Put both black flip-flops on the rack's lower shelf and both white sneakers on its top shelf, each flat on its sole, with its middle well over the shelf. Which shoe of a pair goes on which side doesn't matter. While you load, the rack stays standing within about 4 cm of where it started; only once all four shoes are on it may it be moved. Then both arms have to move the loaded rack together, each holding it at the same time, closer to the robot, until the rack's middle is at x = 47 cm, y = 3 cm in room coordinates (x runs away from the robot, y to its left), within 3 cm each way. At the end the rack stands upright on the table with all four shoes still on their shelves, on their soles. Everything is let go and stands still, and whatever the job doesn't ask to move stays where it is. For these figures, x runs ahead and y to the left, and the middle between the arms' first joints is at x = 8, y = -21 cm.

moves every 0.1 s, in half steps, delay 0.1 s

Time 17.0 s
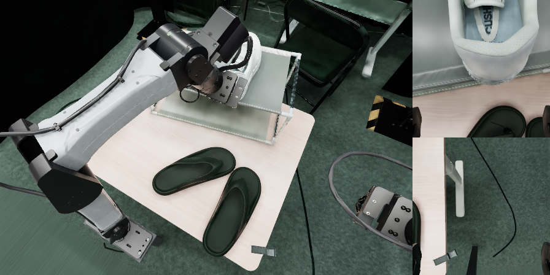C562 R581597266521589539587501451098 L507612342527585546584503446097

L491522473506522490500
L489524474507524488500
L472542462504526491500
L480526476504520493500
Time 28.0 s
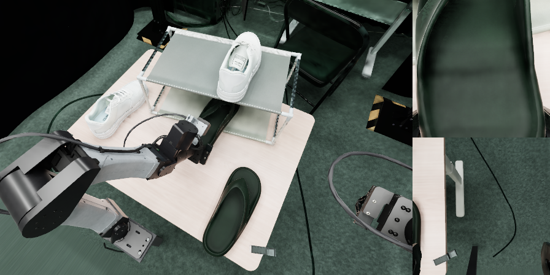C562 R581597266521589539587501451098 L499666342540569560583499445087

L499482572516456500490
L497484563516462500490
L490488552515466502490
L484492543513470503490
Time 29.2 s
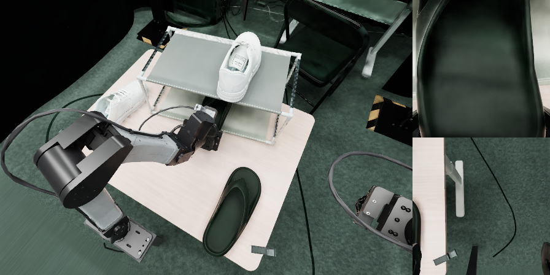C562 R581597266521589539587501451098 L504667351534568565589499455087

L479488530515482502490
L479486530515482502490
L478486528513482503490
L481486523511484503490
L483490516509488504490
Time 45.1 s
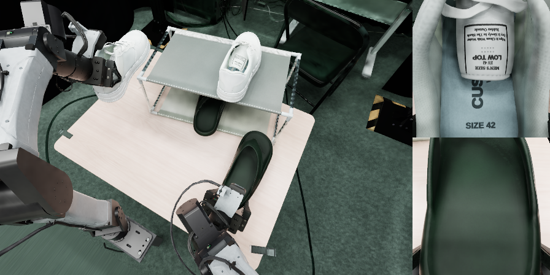C562 R519660292540556572589494456085 L434613365518583552597495475078

R482490593507482511490 L538434505503472512490
R482488577509484510490 L527442508507478511490
R478488578509482510490 L528456512507480511490
R481488581509480510490 L532476515501480512490
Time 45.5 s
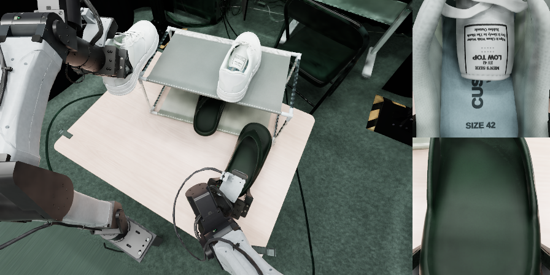C562 R521660299539557573590494457085 L444606364518582554597494476078

R482490593509480510490 L545480516499480513490
R484488578511484510490 L533478518503484512490
R481486579513482509490 L533480518507484513490
R481486583513480509490 L535482518507484513490
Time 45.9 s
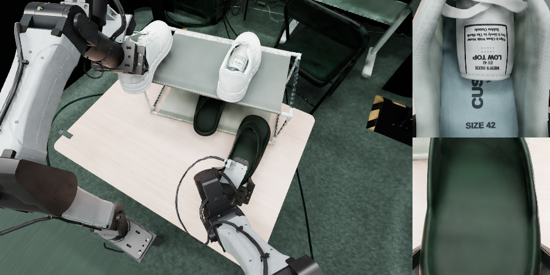C562 R523660308536558573591493460085 L455606364518585550597493476078

R483486597513480509490 L547480523508484515490
R483484581515482509490 L533480525509486512490
R483482582515482509490 L535484526511488512490
R484484584515480509490 L537486524512486514490
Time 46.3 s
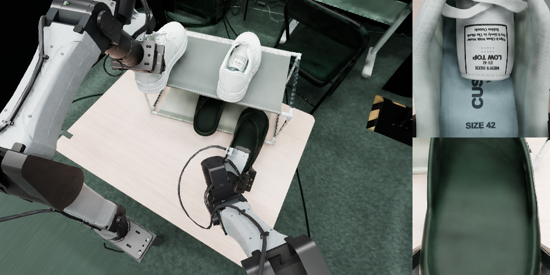C562 R525661317534559573592493462085 L467606364519586548596493473078

R486484600515480511490 L550484529512486514490
R485482582517482510490 L536482528514488513490
R485484580516482508490 L538484528513488511490
R484484584515480509490 L538486528514486513490
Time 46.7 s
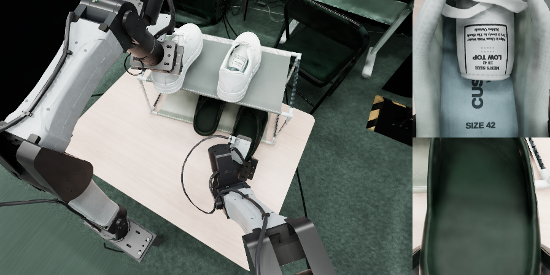C562 R527661327531559574594494466085 L479606364520587546595494470078

R485486597515478509490 L546482534516486513490
R483484582515480509490 L534484531517488512490
R484488568514482507490 L530488528516488513490
R481490556512482507490 L518488531516486513490
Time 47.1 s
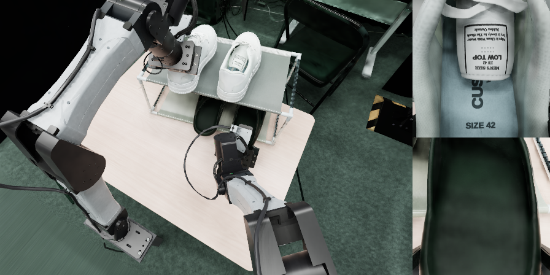C562 R529661335528559576595495468085 L489607364522587545594493467078

R481492556512484507490 L515488537517484512490
R480490552512484507490 L509490537517484512490
R483490548512486507490 L506488532517486512490
R482490542512486507490 L500482533519486512490
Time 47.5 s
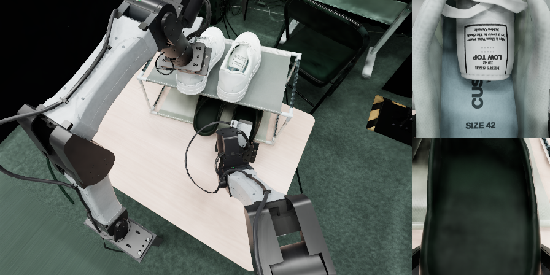C562 R529662339526559576595496470085 L494609366521587544594493467078

R481492540512486507490 L492484535519486512490
R481492540512488507490 L486488536519484512490
R483492541514488507490 L483494541519484512490
R484490543514488507490 L486496543519484512490
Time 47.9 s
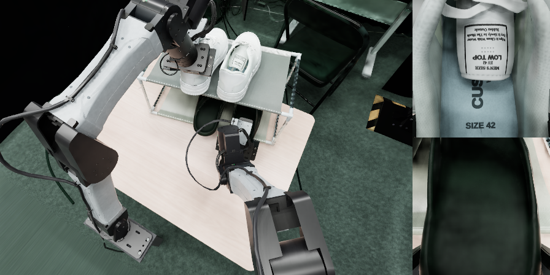C562 R529663341526560576596496471085 L495609366521587544594493467078

R483490541514488507490 L486498545519484512490
R483488537514488507490 L483500541519484512490
R482488533514488507490 L483498537517486512490
R481488532514488507490 L480496536518486514490
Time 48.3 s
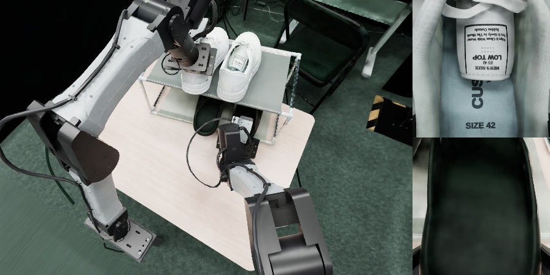C562 R529663342526560576596496471085 L496610367522587545594493467078

R479488532514488507490 L480492534518486514490
R479488530514488507490 L480492534517486512490
R481488530514488505490 L480492534517484512490
R482488527514490505490 L481492532517486512490
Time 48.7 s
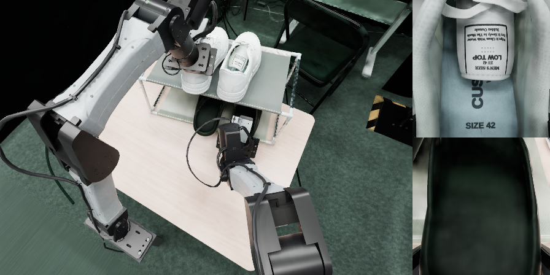C562 R529663344523559577596497473085 L496610369520586547595495469078

R485486522512492505490 L482494525514488513490
R490484517511496503490 L482496517511490510490
R495484514509498502490 L484498510506492509490
R499484511506500500490 L489498505504494507490
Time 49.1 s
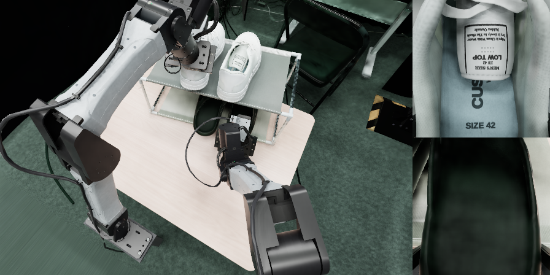C562 R527663345520557580597499476085 L494610371515584552596500472078

R500488506 L492498502503496503490
R502494501 L496498499
hold
hold
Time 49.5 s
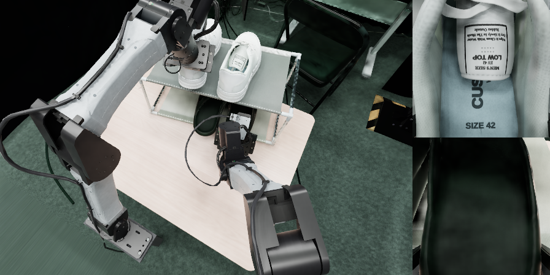C562 R527662346519556581597500477085 L494609372514584553596501473078

hold
hold
hold
hold
L500496498
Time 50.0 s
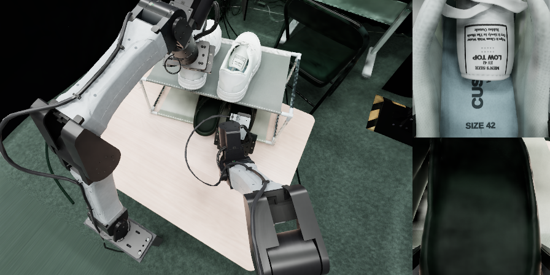C562 R527662346520556581597500476085 L493610372513584552596501473078

L500496498
L500496498
L500496498
L500496498
L500494498
L500494500
L500492500
R500508498 L502502500
R500518498 L501512498
R500522498 L500516498
R500528498 L500516498
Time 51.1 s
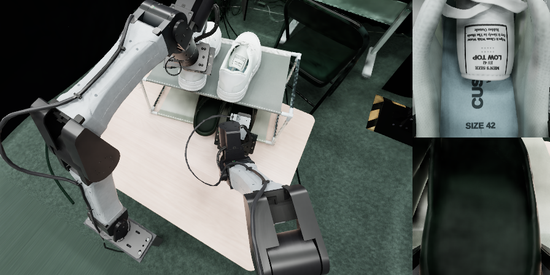C562 R527662346520556581597500476085 L493613371513585552596502473078

R500528498
R499528496
R499524496498500500515 L502498500502502500521
R500520498500500500515 L501496498500502500521
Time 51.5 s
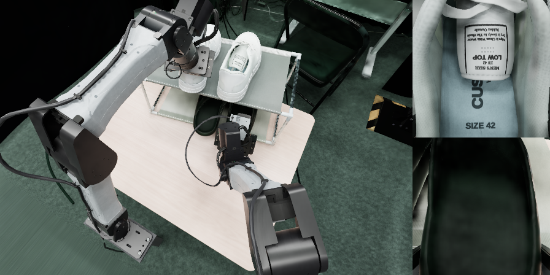C562 R527663346520556581597500476085 L493614372513584553596501473079

R500516498500500500513 L500496498500502500519
R498522492 L495516489491502506500
R499526488492498500500 L493530487487500507500
R500524490492498500500 L493532487487500507500
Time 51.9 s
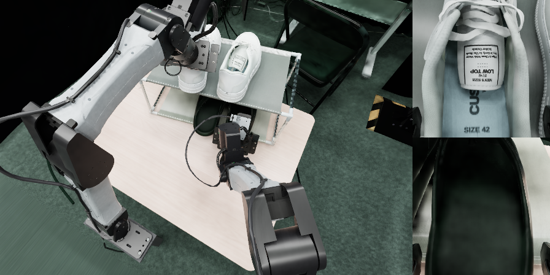C562 R527664347521554582597500475097 L494609373516580557596499474097

R494506477494498500500 L491506471487500507500
R489488464 L489480457489500507500
R490482467 L490472461493502506500
R493446465 L487466448500508502500
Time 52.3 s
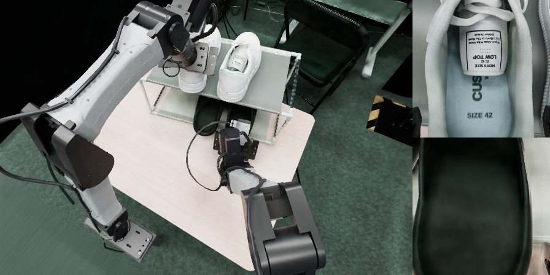C562 R528669342521558578597498476097 L494607369515583554596500472097

R493414463511496501500 L476472430504514501500
R493416463511496501500 L474474430506516500500
R511420470511494501500 L469492440514522497500
R527430477511490501500 L464520455519526493500
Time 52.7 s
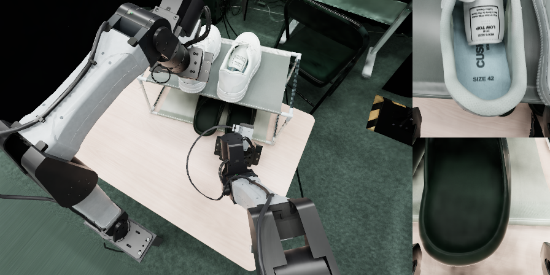C562 R529660336520555581597499476097 L489603359518581556595502468097

R535442475508488500500 L466544463519528493500
R543440481510486500482 L463540491524522488485
R538434488515484500482 L464532513529518485485
R536432489515482500490 L460536520531516484492
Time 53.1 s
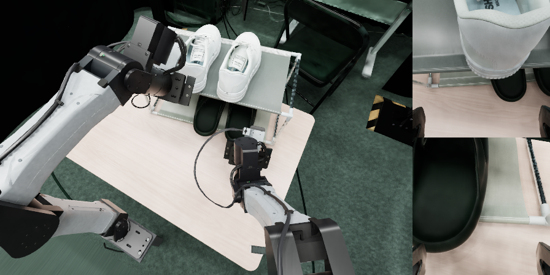C562 R537656331518555581598499479081 L479613351523577559592503460083

R521442493515484500500 L478520520526514487500
R519442495514482499482 L480516526526512487486
R523444494514480499482 L477518532528510487486
R533440490514480499490 L456538531526508487492
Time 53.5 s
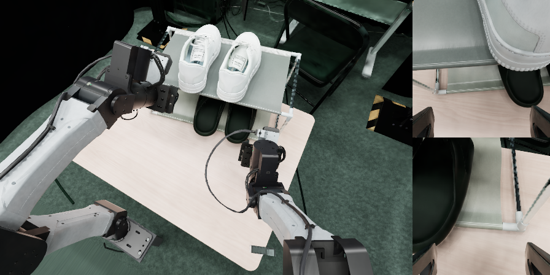C562 R545652328514553584599500483063 L469622354527570566592503460070

R526442496515484500500 L471524524522508488500
R524440496515482500490 L476518529524508488486
R524444496515478500490 L475516533528508489486
R531444492514476499494 L459534533528504489493
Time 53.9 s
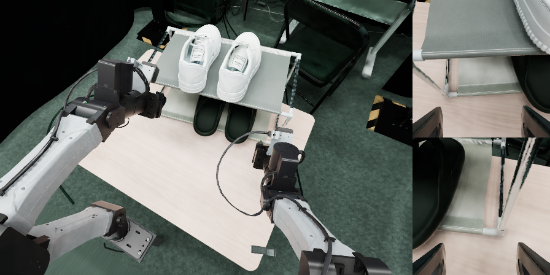C562 R551649327511551586599501487054 L463628356528565570592502461056

R523448494514482499500 L469522526525506492500
R514450497512482499500 L474516529527506491500
R503454497512480499500 L474510535529506491500
R505454497512480499500 L465522533527504491500
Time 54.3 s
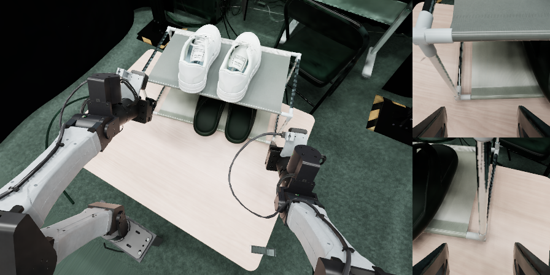C562 R557646325507548587600501491053 L455634359528559576593502464056

R510454498512484499500 L470526530523506492500
R500456500510486498500 L491512523519508493500
R490460502510488498500 L495504520519508495500
R486460503508490498500 L494500518517508496500
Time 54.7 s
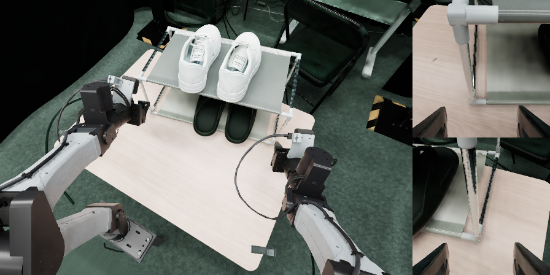C562 R560645324505547588600501494053 L450639362528553580594502466056

R488462503508492498500 L489510515516506496500
R488462503508492498500 L491514513512506497500
R488462503508492500500 L496514509512506497500
R491466504508494500500 L496510509510506498500
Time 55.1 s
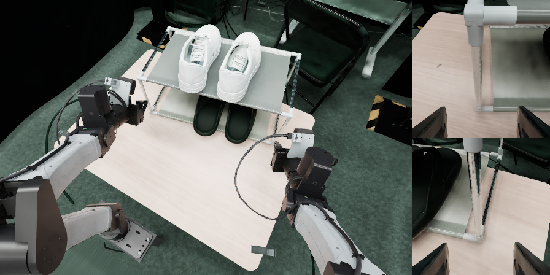C562 R560643324503546589600501496053 L447641364527550582594503467056

R495478503504496499500 L494510508510506498500
R499492502 L494510508510506498500
R501496504 L495510505508506498500
R501496504 L502508501506506499500
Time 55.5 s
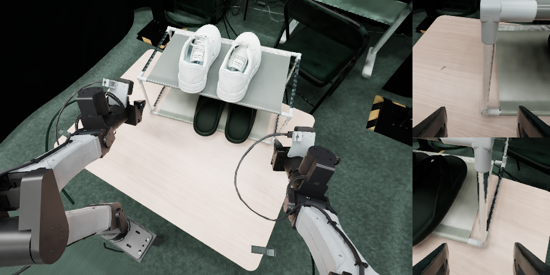C562 R559641324501545590600501498053 L445642365527547584595503468056

R500496502 L504504501506508499500
L506504499504508499500
L505506497503506497500
L507508496501506498500
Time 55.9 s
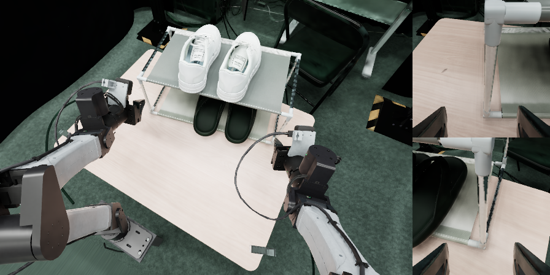C562 R559640324501544590600501498053 L445642366528546585594503467056

L505510497501506498500
L503508497
L504504499
hold
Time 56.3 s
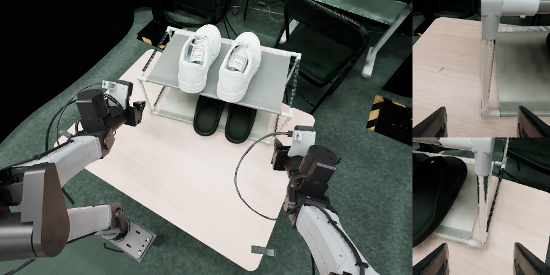C562 R559640324501544590600501498053 L445643365530545584594502465056

hold
hold
hold
hold
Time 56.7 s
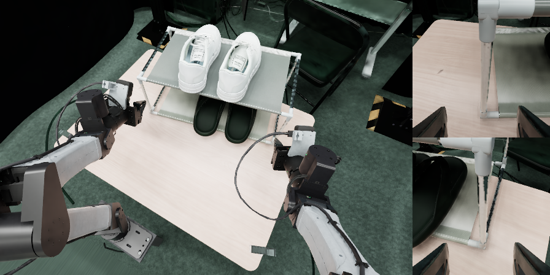C562 R559640324501544590600501498053 L445643365530544584594503465056

R505506519 L506508517
R505510538 L512514532
R505512538 L510510533
R503526538 L510490541504496501500
R498532533 L506472548511494501500
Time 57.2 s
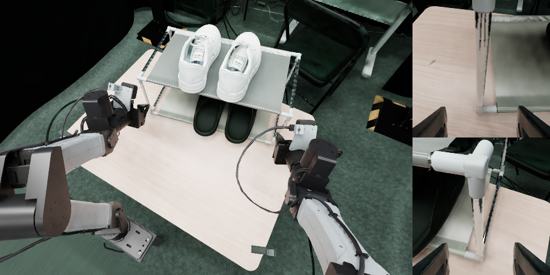C562 R560639329502543590600500498053 L447649367532549581593501463056

R497528538 L504472550511494501500
R497524530 L501480539508494500500
R496522526 L500482533506494500500
R496520524 L500480533506494499500
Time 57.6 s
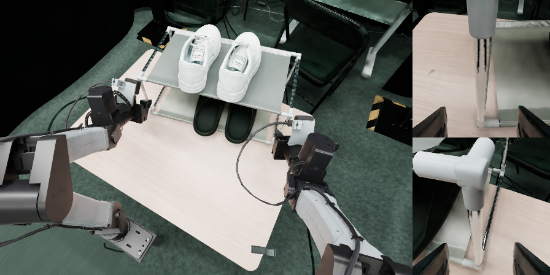C562 R561641333502544590600500498053 L448649372531548582593502463056

R496522526 L500478535506494499500
R494524526 L502480534506494499500
R494524524 L502482534506494499500
R493524522 L501482531506494499500
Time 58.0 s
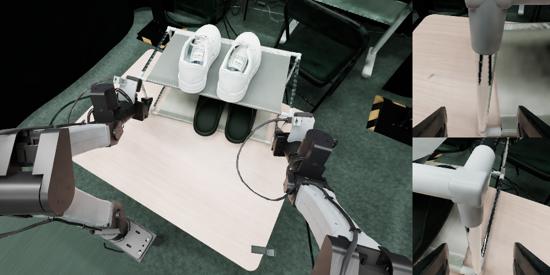C562 R561641336502543590600500498053 L449649374531547582593502463056

R494522518 L500480527506494499500
R495522512 L499478521506494499500
R496522509 L499478519506494499500
R494524508 L498478517506494499500
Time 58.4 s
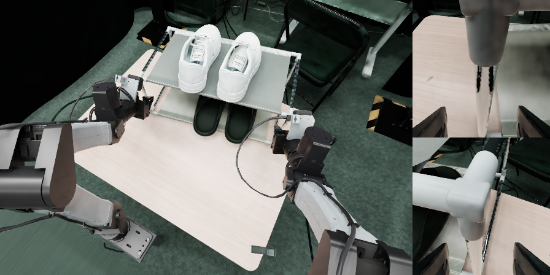C562 R561641337502543590600499498053 L449649376531547583593503464056

R494522508499498504460 L498480517504494499460
R494522508499498504460 L498482515504496499460
R495518505499498502466 L498490509502498500463
R499510502499500502486 L497498503500498500483
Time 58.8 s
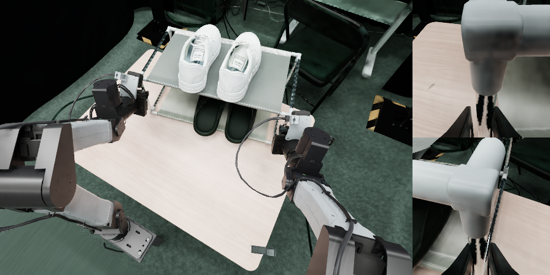C562 R560643338501544590600501499012 L450647377531545584593503464012

R502504501500500500490 L494500501500496500489
R502504501500500500490 L496500501500498500489
R502504501500500500490 L496500501500498498489
R502504501
R502504501
R502504500
R502504500
R502504500
R502504500
R502504500
R502504500
R488504486 L484500487
R475504473 L472500472
R460504454 L458500455
R448506439 L444500440
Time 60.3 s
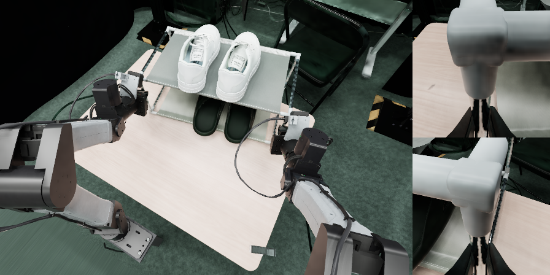C562 R558643337500542591600501499012 L448647376530545584593503464012

R445506429 L442500432
R449506428 L448500433
R451506428 L451500434
R453504427494504500490 L453498434
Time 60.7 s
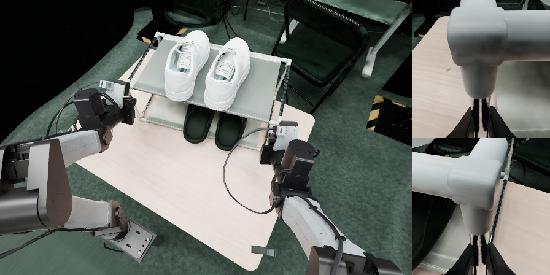C562 R548643327499542591600501500012 L438647366530545584594503465012

R453504427494504500490 L453498434
R455504427496504499490 L455498435
R457504426 L457498434
R462504429 L460496438
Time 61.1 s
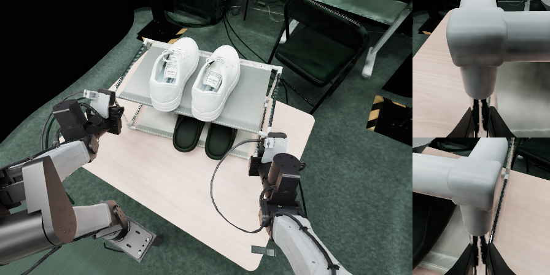C562 R539643319499542591600501501012 L429647357529545584594503466012

R476504446 L476496452
R482502451 L481496457
R486502454496504499490 L484496461
R485502450496506499490 L484496459
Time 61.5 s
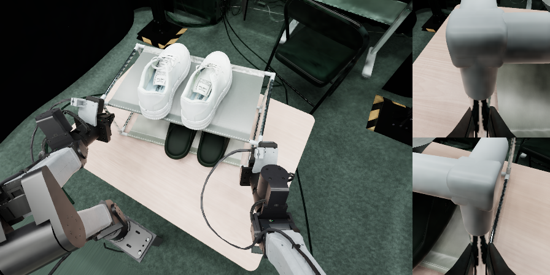C562 R534643314499542591600501501012 L424647353528546584594503466012

R491504457496506499490 L489496466
R497502462498506499490 L493496471
R500502465498506499490 L496496474
R500502465498506499490 L498496474
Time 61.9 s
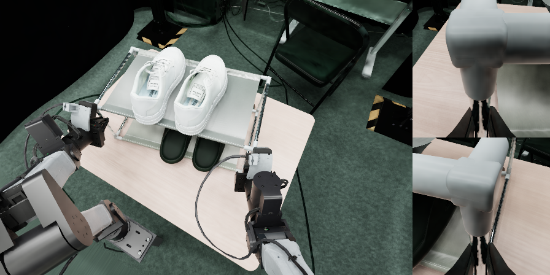C562 R531643310498543590600501502011 L420647349528546584594503467012

R500502465498506499490 L498494474
R500502467498506499490 L498496474
R502502467498506499490 L498496476
R505502472498506499490 L503496481
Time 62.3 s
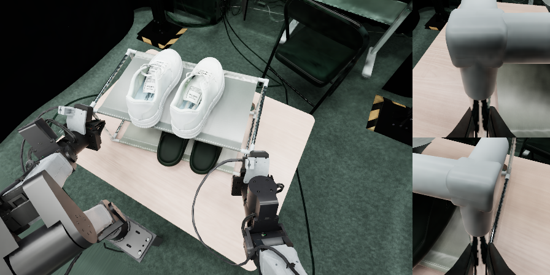C562 R529643308498543590600501502011 L418647347528546585594503467012

R508502475498506499490 L507494486501506498490
R511502479498506499490 L509494487501506498490
R514502480498506499490 L510494489
R514502480498506499490 L510494489501504498490
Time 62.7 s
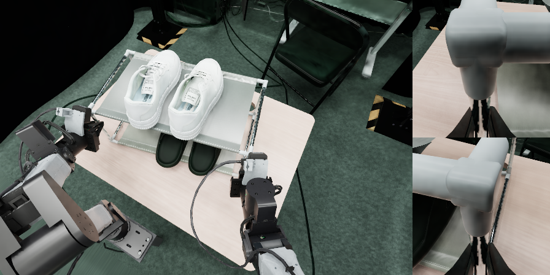C562 R528643307498543590600501502011 L418647346528546585594504467012

R514502480498506499490 L510494489501504498490
R512502483498506499490 L510496491
R510502489 L509496496
R509502494 L508496500
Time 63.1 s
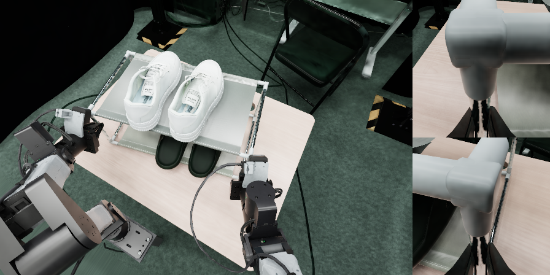C562 R528643305499543590600501501011 L418647345528546584594504466012

R508502498 L506496500
R508502498 L506496500
R508502498 L506496500
R506502499 L506496500
R506502499500504498540 L506496500501502498540
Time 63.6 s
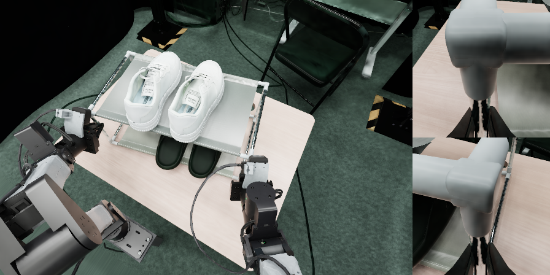C562 R529643305499544590600501500017 L418646345529546584594503466017

R506502500500504498540 L504496501501502498540
R500502502500500500530 L502498501502502500529
R488500503500492502500 L498508500
R483500504501490504500 L496512499498502507500
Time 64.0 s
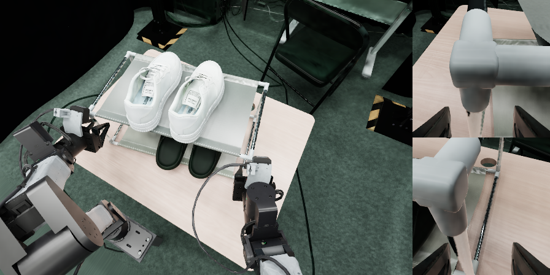C562 R531643305505544590600498495051 L419644345531543585594500466051

R483500504501490504500 L496514499498500507500
R484500504501492504500 L496514499497500505500
R486492487502494501500 L491504482
R490484469 L487496466
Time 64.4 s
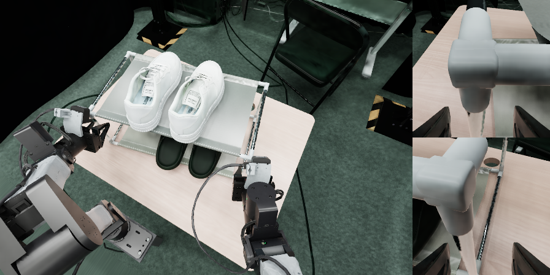C562 R530643304502544590600500498051 L418645344530544585594502466051

R495476454 L486486452
R494474452 L496476451
R493484456 L502474458500508500500
R496500460492500500500 L508478465500508498500
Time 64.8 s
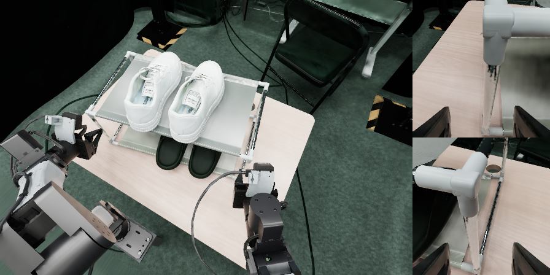C562 R529637297500540592600501500051 L414643337526545586595504469051

R501510469489502499500 L512484472499508496500
R501512473491502498500 L513486476499508496500
R502510475491502498500 L510484481499508496500
R502508475493502498500 L508480482501506498500
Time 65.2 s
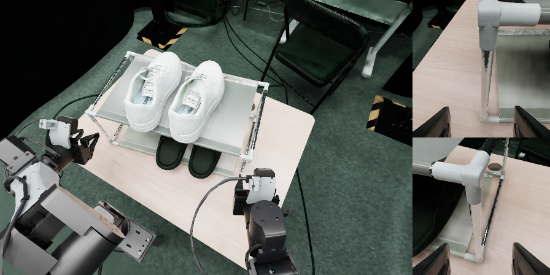C562 R529637294500542591600501500051 L414642334528546585595503467051

R502502477 L508480482501506498500
R501502477 L508482482501504498500
R501504477 L508480484501504498500
R502506483 L510482489503504497500
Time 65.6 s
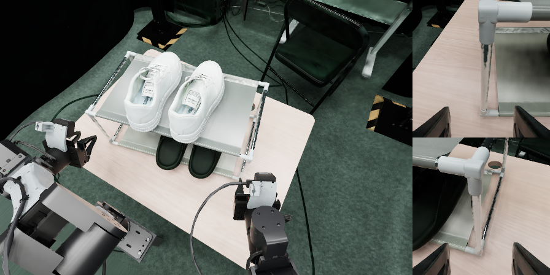C562 R529636292499542591600501500051 L413641332528546584595503467051

R503508489 L511484493503506497500
R504510493 L510486498503504497500
R503510495 L508486498
R503508495 L506486499
